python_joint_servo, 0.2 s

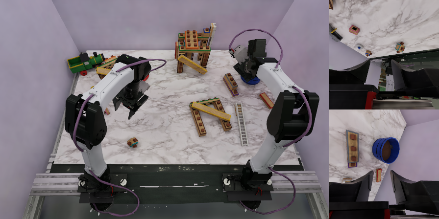R joints -2 108 88 -29 15 -43, 482 -387 142, 61 -28 -74, 38 -71 59, 54. L joints -26 109 97 -88 -11 5, 272 218 141, -7 23 -97, -53 -83 -16, 65. Camera -107 49 848, 48 -1 -88, -1 -100 0
right.servo_j([-0.031, 1.880, 1.528, -0.511, 0.261, -0.749])
right.gripper.move(0.054)
left.servo_j([-0.449, 1.900, 1.696, -1.530, -0.185, 0.095])
left.gripper.move(0.065)

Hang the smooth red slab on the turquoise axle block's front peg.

right.servo_j([-0.155, 1.894, 1.572, -0.674, 0.089, -0.803])
right.gripper.move(0.053)
left.servo_j([-0.528, 1.951, 1.662, -1.545, -0.146, 0.118])
left.gripper.move(0.064)
